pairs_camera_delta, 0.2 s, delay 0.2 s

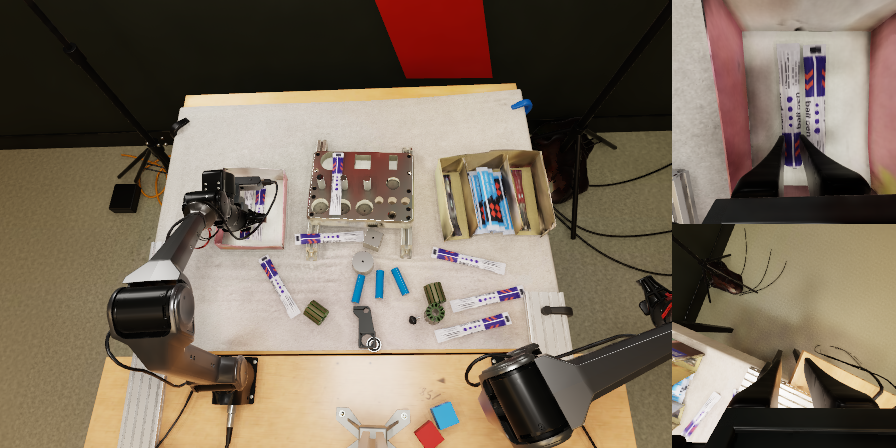R 569 168 739, 37 24 90, 39 84 -38, 28. L -226 0 1029, 8 16 98, 100 -2 -8, 17. Camera 955, -8 -38 -92

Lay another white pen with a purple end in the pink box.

R: position x=+0 y=+0 z=+0 grip=+1 | L: position x=-2 y=-13 z=-31 rotation rx=+0.1 ry=-0.2 rz=+0.1 grip=-1
